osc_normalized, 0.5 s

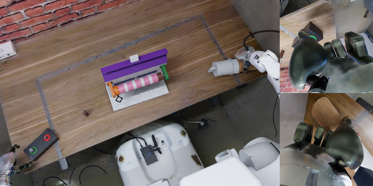R 406 -587 49, -23 -7 -97, -96 20 21, 71, tips 36 -121 244, 36 -207 245, 32 -140 150, 53 -143 142, 67 -149 120. L 386 651 75, 13 -32 -94, 92 39 0, 91, tips -18 118 242, -20 224 237, 4 149 142, 22 153 132, 41 163 118. Camera 101 162 1357, 28 -12 -95, -39 -92 0

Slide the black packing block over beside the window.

[0.006, 0.015, 0.234, 0.086, -0.023, 0.022, 0.43, 0.000, 0.000, 0.000, 0.000, 0.000, 0.000, 0.000, 0.000, 0.000, 0.000, 0.000, 0.000, 0.000, 0.000, 0.000, 0.016, -0.052, -0.145, 0.000, 0.000, 0.000, -0.96, 0.000, 0.000, 0.000, 0.000, 0.000, 0.000, 0.000, 0.000, 0.000, 0.000, 0.000, 0.000, 0.000, 0.000, 0.000]
